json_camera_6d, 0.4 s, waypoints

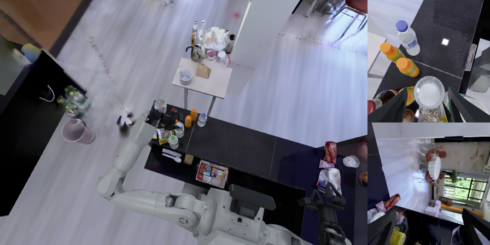R 604 287 806, 29 -74 61, 11 -61 -79, 90. L -31 6 1132, 64 19 74, 5 96 -29, 54. Camera 1340, 0 -31 -95
{"right": {"position": [0.604, 0.287, 0.806], "rotation": [-0.953, -0.290, 0.093, 0.107, -0.606, -0.789], "gripper": 0.090}, "left": {"position": [-0.031, 0.006, 1.132], "rotation": [0.765, -0.222, -0.604, 0.050, 0.956, -0.288], "gripper": 0.054}}

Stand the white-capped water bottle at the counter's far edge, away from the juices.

{"right": {"position": [0.604, 0.287, 0.806], "rotation": [-0.953, -0.290, 0.093, 0.107, -0.606, -0.789], "gripper": 0.089}, "left": {"position": [-0.027, 0.013, 1.151], "rotation": [0.766, -0.224, -0.602, 0.047, 0.954, -0.295], "gripper": 0.015}}
